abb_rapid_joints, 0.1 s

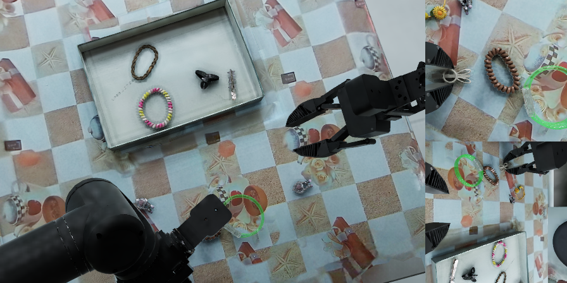R joints -53 -65 87 -101 -35 -1 40, 361 -140 110, 0 76 -65, 100 0 0, 38. L joints -53 41 -89 -114 101 72 51, 224 114 13, 1 -3 -100, -89 -46 0, 19. Camera 196 48 1018, 21 -5 -98, -26 -97 0
T_ROB_R: MoveAbsJ [-52.9,-65.3,87.2,-100.9,-34.8,-0.8,40.4], vmax, fine, tool0;
T_ROB_R: g_MoveTo 38.1;
T_ROB_L: MoveAbsJ [-52.6,40.7,-88.8,-114.0,100.9,72.0,50.6], vmax, fine, tool0;
T_ROB_L: g_MoveTo 18.5;

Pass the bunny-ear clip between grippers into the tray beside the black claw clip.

T_ROB_L: MoveAbsJ [-53.1,42.9,-87.8,-117.5,102.0,71.6,51.3], vmax, fine, tool0;
T_ROB_L: g_MoveTo 6.7;
